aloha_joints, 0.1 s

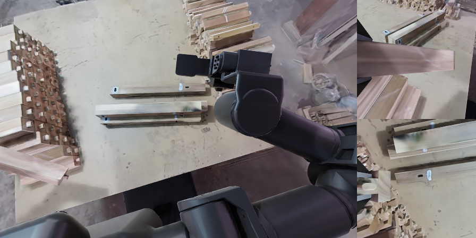R joints 13 -80 -21 -147 21 73 86, 367 -389 268, 39 -9 -92, 85 -34 40, 22. L joints 50 80 51 -100 7 -68 -57, 308 327 249, 16 -70 -70, -34 63 -70, 45. Camera 149 -201 725, 24 -8 -97, -27 -96 1
[0.875, 1.390, 0.891, -1.744, 0.121, -1.179, -0.996, 0.42, 0.226, -1.400, -0.360, -2.564, 0.359, 1.282, 1.509, 0.20]

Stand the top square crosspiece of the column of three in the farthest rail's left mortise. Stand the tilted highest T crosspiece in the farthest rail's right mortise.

[0.858, 1.425, 0.877, -1.752, 0.084, -1.173, -0.935, 0.00, 0.090, -1.397, -0.321, -2.512, 0.207, 1.274, 1.505, 0.00]
